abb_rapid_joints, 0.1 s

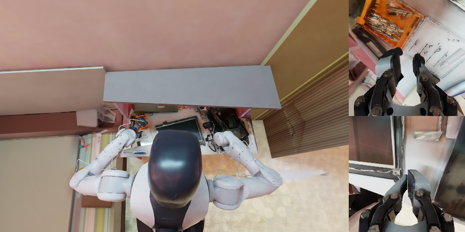R joints -62 -24 39 -112 -18 18 56, 331 -248 48, 19 25 -95, 34 -92 -18, 0. L joints 87 -40 -66 -119 59 -4 -63, 355 261 79, 42 -12 -90, -64 -75 -19, 17. Camera 50 -12 1342, 33 2 -95, 5 -100 0
T_ROB_R: MoveAbsJ [-61.6,-23.7,39.4,-111.8,-17.8,18.3,55.9], vmax, fine, tool0;
T_ROB_R: g_MoveTo 0.0;
T_ROB_L: MoveAbsJ [87.2,-40.4,-66.3,-118.5,59.4,-4.1,-62.5], vmax, fine, tool0;
T_ROB_L: g_MoveTo 16.7;

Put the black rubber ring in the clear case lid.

T_ROB_L: MoveAbsJ [79.2,-54.1,-59.7,-112.8,71.7,10.0,-68.6], vmax, fine, tool0;
T_ROB_L: g_MoveTo 15.9;
